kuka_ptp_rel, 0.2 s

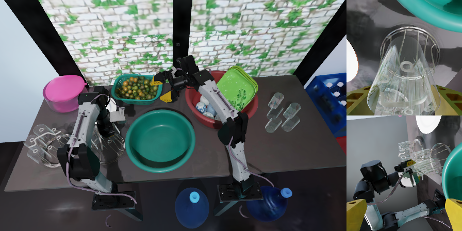R joints 28 125 136 -51 -58 62, 400 57 346, -3 94 -34, -12 -34 -93, 91. L joints -1 93 92 -86 -5 69, 298 320 209, 7 9 -99, -93 -34 -10, 58. Camera -197 4 995, 57 -1 -82, -6 -100 -3

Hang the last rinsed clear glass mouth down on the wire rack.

R: GRIP(90.6)
L: PTP_REL {A1 0.14, A2 0.19, A3 -0.98, A4 0.94, A5 0.20, A6 0.12}
L: GRIP(17.8)
